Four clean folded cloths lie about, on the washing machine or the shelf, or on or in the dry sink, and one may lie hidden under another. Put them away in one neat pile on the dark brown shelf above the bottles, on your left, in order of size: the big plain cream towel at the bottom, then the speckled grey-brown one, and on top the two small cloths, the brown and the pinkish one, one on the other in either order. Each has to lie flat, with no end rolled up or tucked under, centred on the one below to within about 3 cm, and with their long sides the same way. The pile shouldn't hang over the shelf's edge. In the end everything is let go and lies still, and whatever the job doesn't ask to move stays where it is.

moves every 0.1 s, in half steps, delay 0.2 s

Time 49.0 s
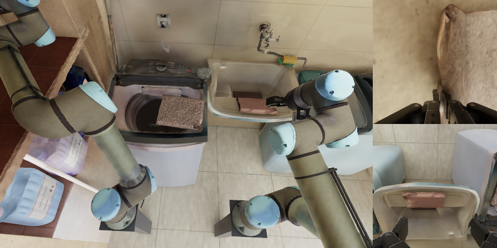C558 R598667376501589546400499503088 L296610430403524505524597499009

L555552523501508474490
L573568522500508465490
L590582517500508459490
L603590505498504455490
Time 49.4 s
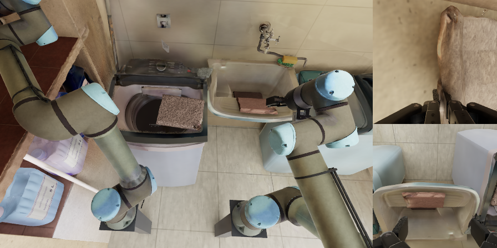C558 R598667376501589546400499503088 L302618433407536508536593497009

L615594493498500455490
L617592481496496457491
L615584471496494458491
L602570466495494464491
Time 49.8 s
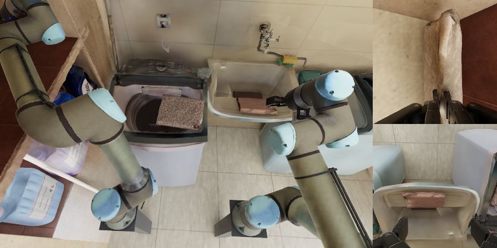C558 R598667376501589546400499503088 L320634434420560509560580495009

L584554467495494473491
L555532478497496483491
L527514489499498494491
L509502498
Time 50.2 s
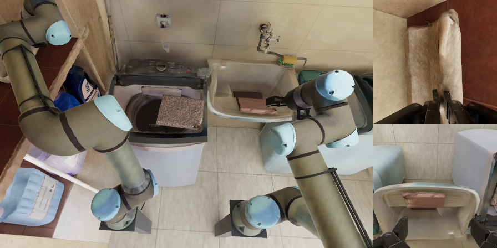C558 R598667376501589546400499503088 L338647428435576504576565495009

hold
L502496498
L502496498
hold
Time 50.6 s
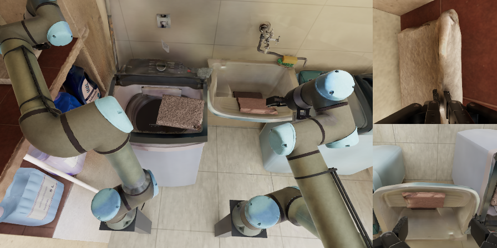C558 R598667376501589546400499503088 L339648427436576504576565496009

hold
hold
L510508500499500496491
L520516500500500492491
L529520499500500488491
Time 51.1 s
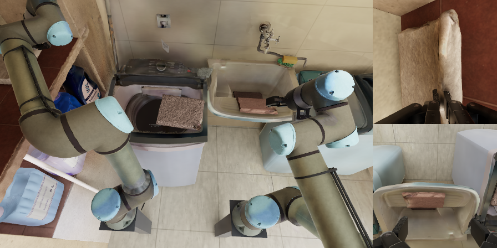C558 R598667376501589546400499503088 L340648427436577504577564495009

L529520499500500488491
L527520497498500487491
L527520499498498489491
L525518499500498490491
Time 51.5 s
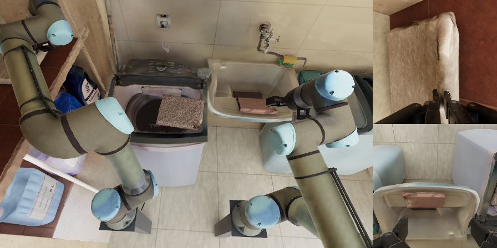C558 R598667376501589546400499503088 L344651427441581503581559495009

L529516499500500490491
L529514497500500488491
L531512498500500488491
L531510498500500488491
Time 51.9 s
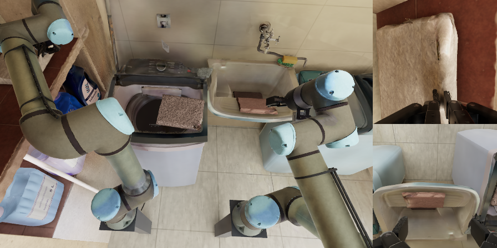C558 R598667376501589546400499503088 L349654427447585503584553495009

L533510500500500490491
L533510498498500489491
L527510499500500490491
L514506499499500494515
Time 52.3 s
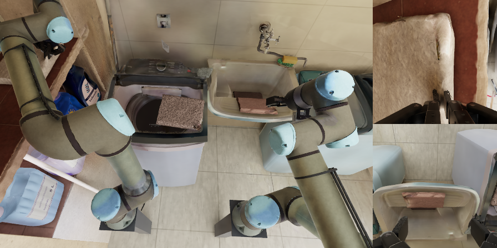C558 R598667376501589546400499503088 L355656426453588503588547495009

L504502501500500498515
L500502500500498500515
L500502502500500500505
hold
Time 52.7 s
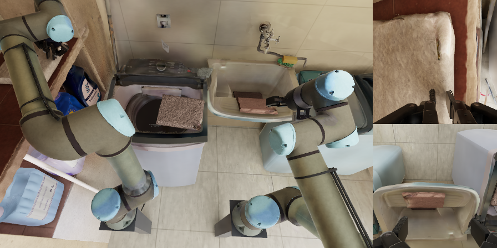C558 R598667376501589546400499503088 L358657426456590502590544494024

hold
hold
hold
hold
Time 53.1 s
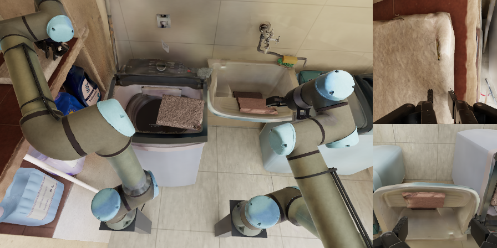C558 R598667376501589546400499503088 L358657426456590502590544494024

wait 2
L506492499500500502526
L514482499501500504526
L521474498501500506525
L523470496501500506512
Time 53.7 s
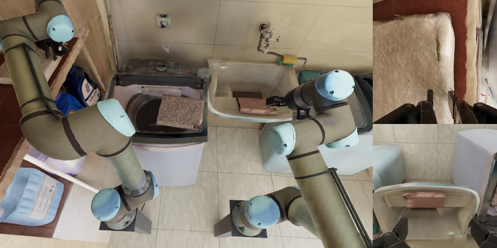C558 R598667376501589546400499503088 L358657426456590502589545494031

L519476497
L519474497501500504500
L519474497501500506500
L521470496500500508500
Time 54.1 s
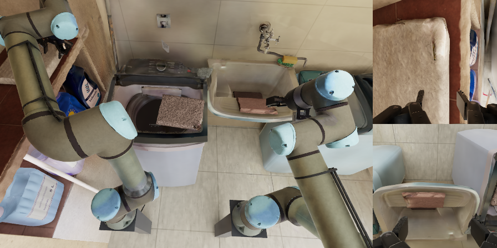C558 R598667376501589546400499503088 L362653426453588502588547494050

L521470496501500506500
L517474497501500504500
L511484498
L504492499
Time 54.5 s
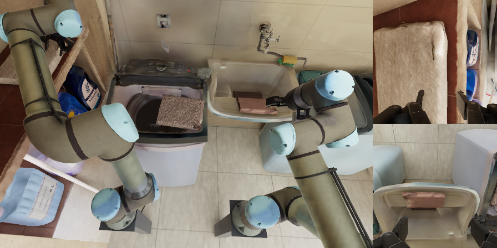C558 R598667376501589546400499503088 L366648426449586503586551495050

L500496498
L500496498
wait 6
L511508504500504500500
L545528519498514498500
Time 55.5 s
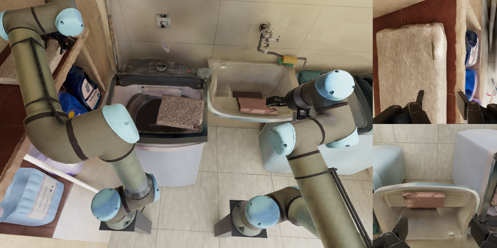C558 R598667376501589546400499503088 L366647426449586503586551495050

L596560541497532495500
L650590555495550493500
L698618553493566493500
L739638539494578491500
L770654514491588492500
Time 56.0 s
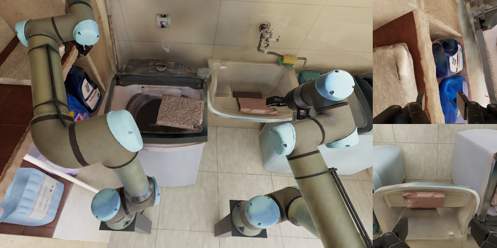C558 R598667376501589546400499503088 L385658433453587512584549475050

L681602500495558495500
L688606476494560497500
L709620450497570495500
L687610450495562495500
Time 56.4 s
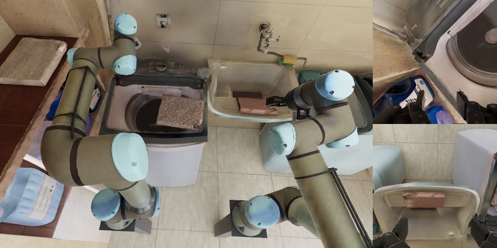C558 R598667376501589546400499503088 L426682435466590527565544438050

L676602429497562495500
L679608403496566497500
L659600410498560498500
L632586403500554498500
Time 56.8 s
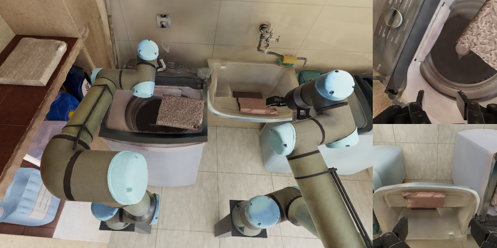C558 R598667376501589546400499503088 L458701425480591536538541417050

L624582393500552498500
L647602357498566500500
L603574385500550500500
L559546426500532500500
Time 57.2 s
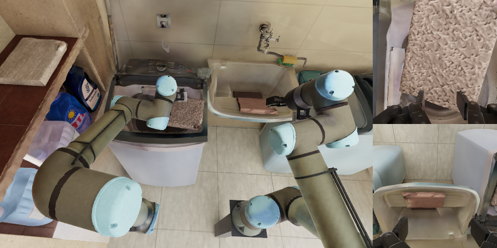C558 R598667376501589546400499503088 L488720402498592540500540408050

L527520466500514498500
L508506491
hold
hold
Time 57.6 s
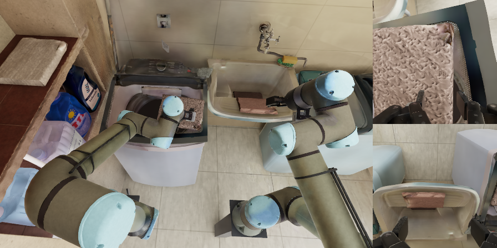C558 R598667376501589546400499503088 L495726393504592540487540409050

hold
L500514500494500501500
L502524502489500502500
L501534504485500503500
L501534506486500501500
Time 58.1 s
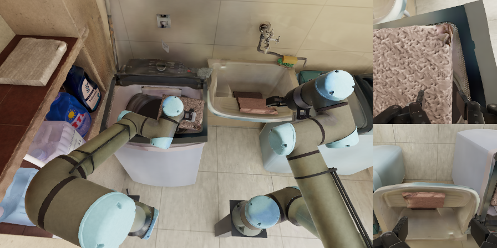C558 R598667376501589546400499503088 L496727393504592538487538409050

L499528504487498502500
L501528504494498501500
L501528504
L501534504
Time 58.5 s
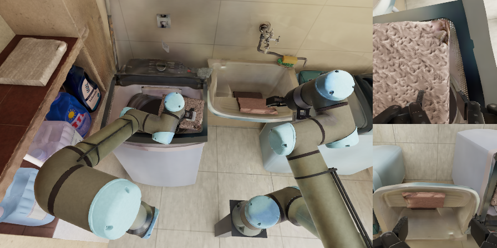C558 R598667376501589546400499503088 L496733394503595531487531406050

L500534502
L500524502498500500460
L500510500498500500460
L500502500498500500460
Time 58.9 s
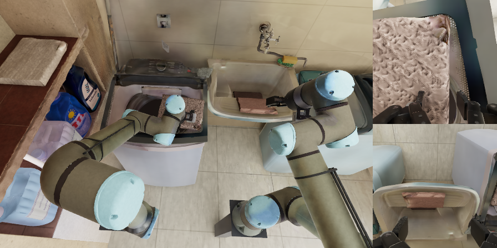C558 R598667376501589546400499503088 L496738394502595530487530406049

L500502498500502500468
L500502500500502500483
L500502500500500500490
L500502500500500500490
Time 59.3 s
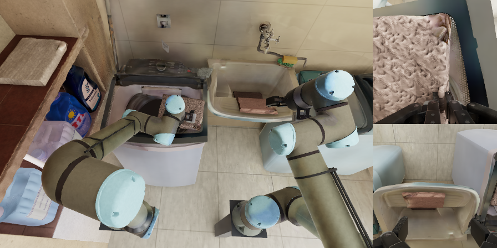C558 R598667376501589546400499503088 L496739394503595530487530406010

L500502500500500500490
hold
hold
hold
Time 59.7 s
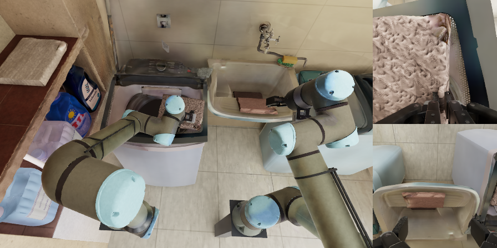C558 R598667376501589546400499503088 L496739395503595530487530406010

hold
L501490506509500498490
L501480514519500497490
L503474519525500497490
L503472519527500497490
L503470517527500495490
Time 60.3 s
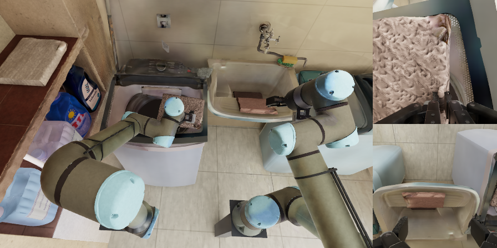C558 R598667376501589546400499503088 L496736397504592538487538409010

L503470517525500495490
L505470517525500497490
L505470519525500497490
L503472517525500497490
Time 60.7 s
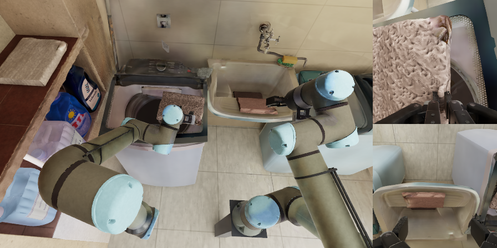C558 R598667376501589546400499503088 L496732399506586551489551415010

L503474519525500495490
L503474519527500497490
L503474517525502497490
L503474517525502497490
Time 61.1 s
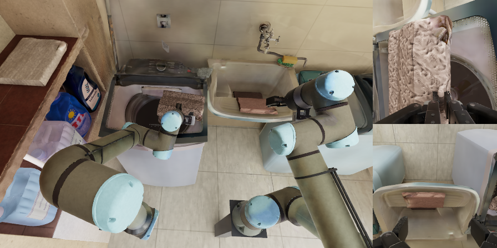C558 R598667376501589546400499503088 L497727403508577564490564424010

L503472517525502495490
L503474519525500497490
L502484509514500499490
L502494502
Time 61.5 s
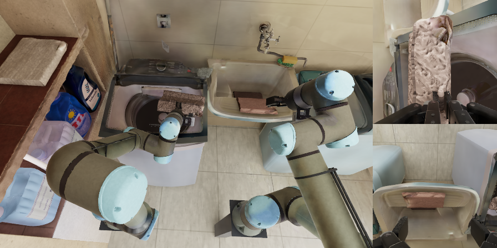C558 R598667376501589546400499503088 L497722407510563577492577437010

hold
hold
hold
hold
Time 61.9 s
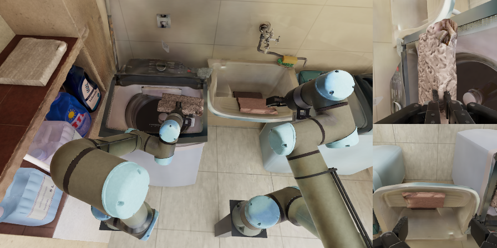C558 R598667376501589546400499503088 L497721407510562578492579439010

hold
L490488512502496500490
L461454544506484501490
L417404584511468504490
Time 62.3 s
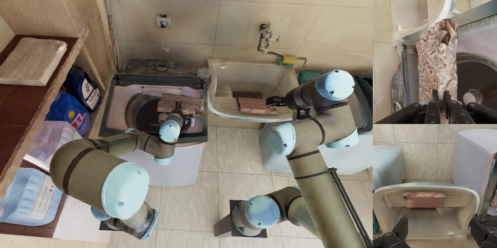C558 R598667376501589546400499503088 L497721407510562578492579439010

L369348614515452507490
L325298618519440508490
L374356574513458505490
L353330556517454505490
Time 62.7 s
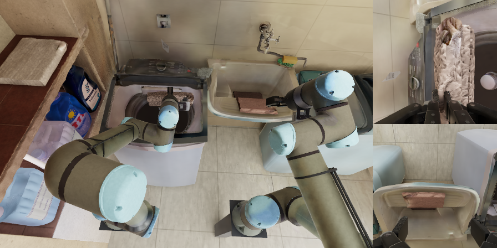C558 R598667376501589546400499503088 L481702422491556582502583444010

L323296534519444508490
L340310529517450507490
L341310492515450507490
L332292462517448507490
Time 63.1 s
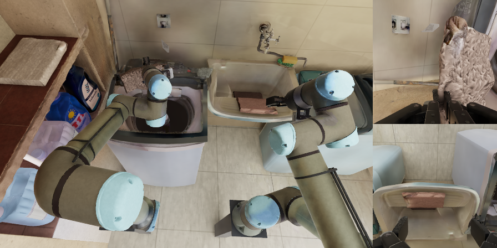C558 R598667376501589546400499503088 L452668432462546580515589456010

L350310464517454507490
L373334441515460507490
L383344427513462507490
L365314405517454507490
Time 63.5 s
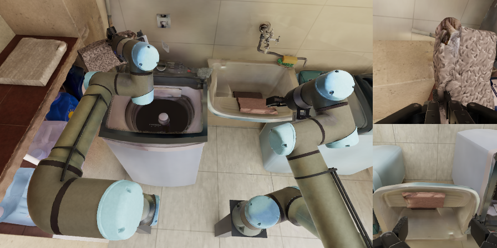C558 R598667376501589546400499503088 L425635427439537570521593470010

L419386432509470504490
L466450467504486501490
L491486492
hold
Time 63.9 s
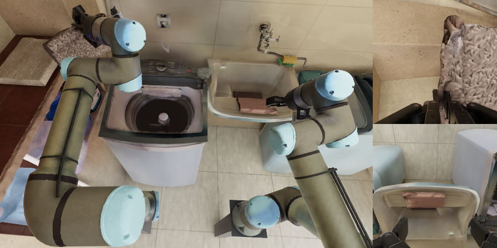C558 R598667376501589546400499503088 L407610414424529557523596482010

hold
hold
hold
hold
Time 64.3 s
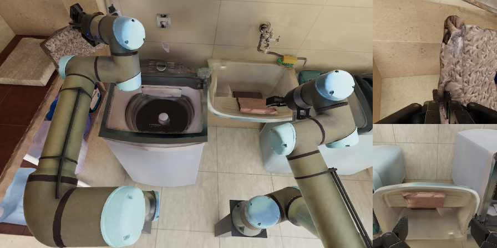C558 R598667376501589546400499503088 L407609414423529557524596482010

hold
hold
hold
hold
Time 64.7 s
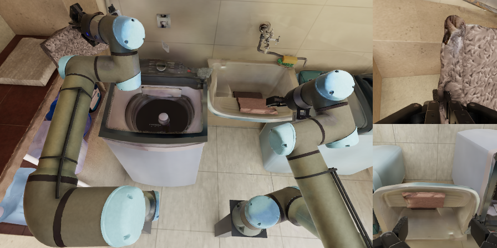C558 R598667376501589546400499503088 L407609414423529557524596482010

hold
hold
hold
hold
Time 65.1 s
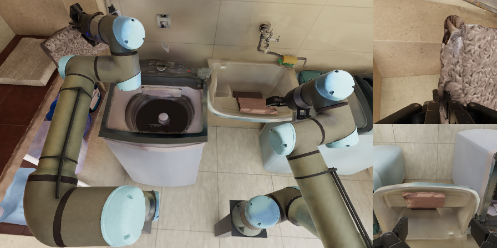C558 R598667376501589546400499503088 L407609414423530557524596482010

hold
hold
hold
hold
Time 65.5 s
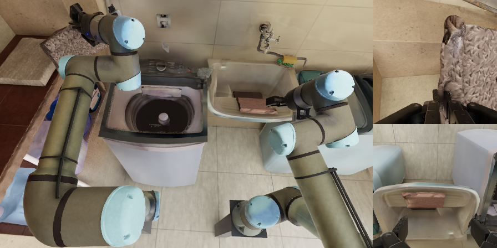C558 R598667376501589546400499503088 L407609414423530557524596482010

hold
hold
hold
hold
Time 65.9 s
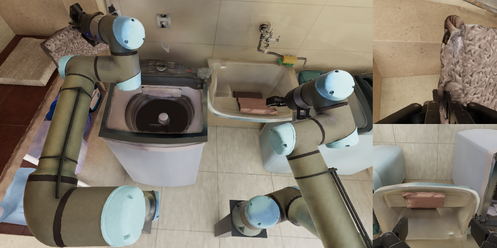C558 R598667376501589546400499503088 L407609414423530557524596482010

hold
hold
hold
hold
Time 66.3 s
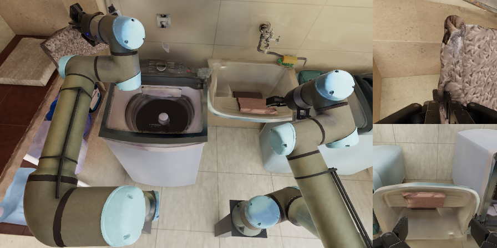C558 R598667376501589546400499503088 L407609414423530557524596482010

hold
hold
hold
hold
